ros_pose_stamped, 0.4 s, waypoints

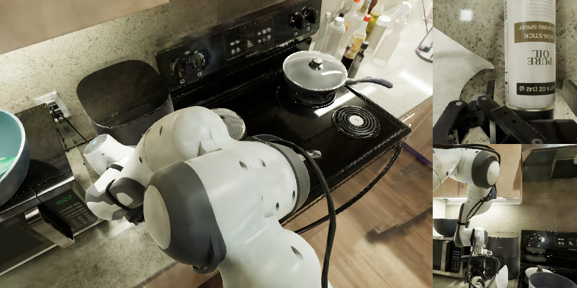R 481 55 23, -27 -23 -93, -29 95 -16, 76. Camera 86 18 883, 55 -23 -80, -39 -92 0
pose: {position: {x: 0.4808, y: 0.0549, z: 0.0229}, orientation: {x: 0.132, y: -0.975, z: 0.100, w: 0.151}}
gripper: {position: 0.0763}

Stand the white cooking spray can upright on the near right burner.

pose: {position: {x: 0.4801, y: 0.0533, z: 0.0249}, orientation: {x: 0.135, y: -0.975, z: 0.101, w: 0.146}}
gripper: {position: 0.0360}
